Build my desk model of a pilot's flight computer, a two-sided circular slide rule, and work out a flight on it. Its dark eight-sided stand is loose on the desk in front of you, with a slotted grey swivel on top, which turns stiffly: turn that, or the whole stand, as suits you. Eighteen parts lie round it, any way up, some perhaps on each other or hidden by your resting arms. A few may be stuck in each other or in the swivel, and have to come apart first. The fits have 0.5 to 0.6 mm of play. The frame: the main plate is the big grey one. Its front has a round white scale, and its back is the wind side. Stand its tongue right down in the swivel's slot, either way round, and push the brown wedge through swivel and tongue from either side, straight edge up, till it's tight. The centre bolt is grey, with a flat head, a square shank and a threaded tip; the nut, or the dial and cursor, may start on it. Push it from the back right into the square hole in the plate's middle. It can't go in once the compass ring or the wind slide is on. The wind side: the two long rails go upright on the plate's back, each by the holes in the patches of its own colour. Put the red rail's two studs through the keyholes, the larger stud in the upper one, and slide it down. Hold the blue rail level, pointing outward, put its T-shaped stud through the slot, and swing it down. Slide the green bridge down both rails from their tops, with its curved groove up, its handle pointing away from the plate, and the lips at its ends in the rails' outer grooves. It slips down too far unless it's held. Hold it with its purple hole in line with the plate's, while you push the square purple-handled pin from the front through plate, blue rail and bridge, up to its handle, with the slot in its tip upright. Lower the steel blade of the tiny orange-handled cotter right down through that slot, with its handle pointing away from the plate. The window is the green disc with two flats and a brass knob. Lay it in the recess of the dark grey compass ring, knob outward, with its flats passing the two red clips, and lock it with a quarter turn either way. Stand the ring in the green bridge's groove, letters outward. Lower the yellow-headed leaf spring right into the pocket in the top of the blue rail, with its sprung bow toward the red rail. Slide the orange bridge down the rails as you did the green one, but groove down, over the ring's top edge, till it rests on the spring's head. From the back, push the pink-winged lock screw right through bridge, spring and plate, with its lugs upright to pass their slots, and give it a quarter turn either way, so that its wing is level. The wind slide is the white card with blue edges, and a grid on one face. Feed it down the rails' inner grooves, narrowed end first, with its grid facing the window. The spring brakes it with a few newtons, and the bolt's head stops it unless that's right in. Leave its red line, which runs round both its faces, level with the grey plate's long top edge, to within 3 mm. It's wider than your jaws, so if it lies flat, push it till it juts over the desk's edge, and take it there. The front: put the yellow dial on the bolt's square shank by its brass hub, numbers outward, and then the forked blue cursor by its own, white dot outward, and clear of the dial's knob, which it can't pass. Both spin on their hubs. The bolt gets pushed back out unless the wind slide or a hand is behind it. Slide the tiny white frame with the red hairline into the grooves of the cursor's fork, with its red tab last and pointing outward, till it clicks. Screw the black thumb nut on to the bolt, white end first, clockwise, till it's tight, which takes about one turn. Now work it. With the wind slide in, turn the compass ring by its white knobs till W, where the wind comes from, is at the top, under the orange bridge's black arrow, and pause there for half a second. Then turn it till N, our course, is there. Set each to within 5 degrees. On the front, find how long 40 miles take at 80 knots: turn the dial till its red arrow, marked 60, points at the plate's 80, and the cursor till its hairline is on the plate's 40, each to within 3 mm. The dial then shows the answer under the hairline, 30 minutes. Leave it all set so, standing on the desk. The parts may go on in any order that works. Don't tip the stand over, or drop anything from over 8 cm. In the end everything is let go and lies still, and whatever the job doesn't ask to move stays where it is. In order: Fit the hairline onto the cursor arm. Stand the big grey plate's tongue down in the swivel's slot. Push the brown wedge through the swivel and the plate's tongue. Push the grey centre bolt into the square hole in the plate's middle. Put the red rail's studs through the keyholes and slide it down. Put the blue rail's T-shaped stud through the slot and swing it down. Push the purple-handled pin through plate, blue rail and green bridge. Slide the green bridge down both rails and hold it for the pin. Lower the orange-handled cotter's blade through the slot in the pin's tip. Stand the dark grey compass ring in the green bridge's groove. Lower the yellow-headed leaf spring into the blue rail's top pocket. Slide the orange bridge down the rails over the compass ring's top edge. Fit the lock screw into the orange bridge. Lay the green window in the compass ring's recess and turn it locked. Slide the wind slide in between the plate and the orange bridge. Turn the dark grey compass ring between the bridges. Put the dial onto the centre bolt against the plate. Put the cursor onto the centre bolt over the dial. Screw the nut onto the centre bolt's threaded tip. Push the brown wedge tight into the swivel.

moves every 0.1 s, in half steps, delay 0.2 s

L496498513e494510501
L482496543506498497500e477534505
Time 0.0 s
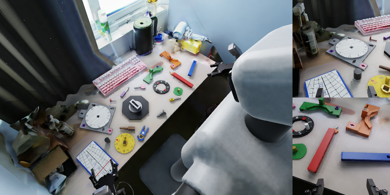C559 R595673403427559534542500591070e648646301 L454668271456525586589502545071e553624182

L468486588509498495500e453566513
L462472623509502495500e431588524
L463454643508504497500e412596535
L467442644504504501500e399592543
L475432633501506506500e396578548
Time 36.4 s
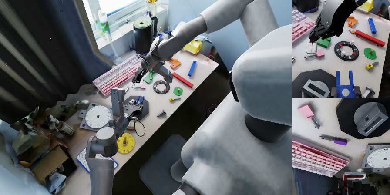C559 R484658371453588511477500403004e584567384 L491658339538543582592475470027e466628203

R544492483501506482496e499484492
R537492489502504484497e499486494
R530494487500502488496e499490494
R521496493501502492496e499492496
R514498496e500496498
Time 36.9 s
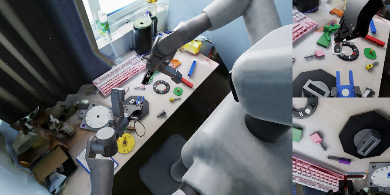C559 R496657367471595514471505405004e584563383 L491658339538543582592475470027e466628203

R504498497e498498498
hold
hold
hold
hold
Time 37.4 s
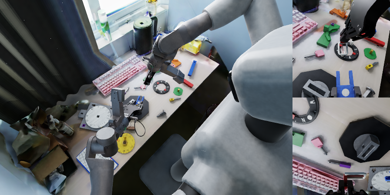C559 R498656366473595514470506405004e584562382 L491658339538543582592475470027e466628203

R499500496
R499500492
R496500488
R494500487
R494502487
R496502486
R498502488
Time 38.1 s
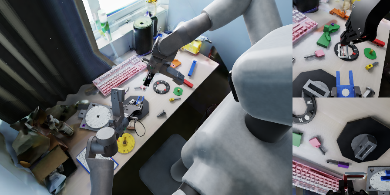C559 R497656364473595514470506405004e583561381 L491658339538543582592475470027e466628203

R499502492
R497502492
R497502492
R497502490
R499502492
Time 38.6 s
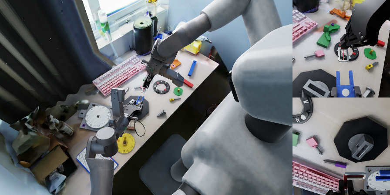C559 R497656362473595515470506405004e581561381 L491658339538543582592475470027e466628203

R499502490
R499502490
R497502490
R497502492
R499502492
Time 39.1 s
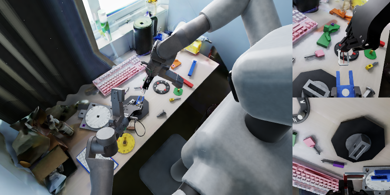C559 R496656360473595515470506405004e580561380 L491658339538543582592475470027e466628203

R499502492
R499504490
R499502494
R499502496
hold
